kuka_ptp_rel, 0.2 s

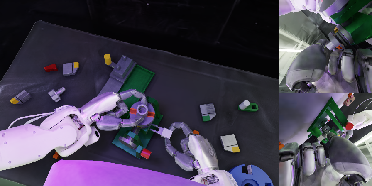R joints 31 -54 16 106 -91 -37 -12, 371 -45 67, 27 84 -47, -95 32 3, 19, tips -41 -81 196, -41 -110 199, -21 -75 99, -2 -79 92, 15 -87 82. L joints 43 -58 15 106 -67 -24 14, 393 47 177, 5 -96 -26, 100 6 0, 29, tips -46 78 197, -46 118 199, -20 75 102, 0 77 96, 19 83 84. Camera 187 3 796, 38 9 -92, 24 -97 0

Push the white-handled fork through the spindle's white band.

R: PTP_REL {A1 0.08, A2 0.55, A3 -0.08, A4 -0.41, A5 -0.18, A6 0.02, A7 -0.15}
R: GRIP(0.0)
L: PTP_REL {A1 1.59, A2 0.65, A3 0.10, A4 -2.96, A5 0.49, A6 5.42, A7 3.76}
L: GRIP(0.0)
